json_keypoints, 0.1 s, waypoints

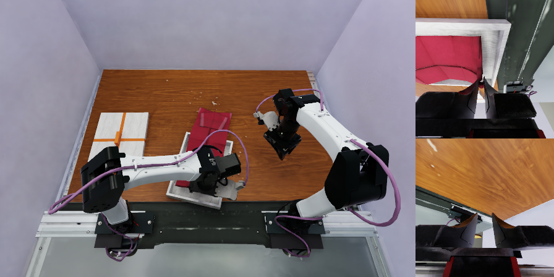R 230 -273 121, -2 0 -100, 62 -79 -1, 36. L 116 50 77, 4 0 -100, -97 23 -4, 12. Camera -118 20 844, 49 -1 -87, 0 -100 2
{"right": {"points": [232.2, -272.3, 240.7, 213.0, -250.9, 120.9, 247.3, -294.8, 120.5]}, "left": {"points": [111.4, 50.4, 197.0, 100.3, 53.6, 76.5, 131.0, 46.2, 77.6]}}

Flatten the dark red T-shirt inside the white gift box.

{"right": {"points": [231.9, -271.8, 240.8, 213.3, -249.9, 121.0, 247.2, -293.9, 120.6]}, "left": {"points": [101.4, 53.5, 177.3, 91.1, 58.2, 57.4, 110.7, 54.0, 57.3]}}
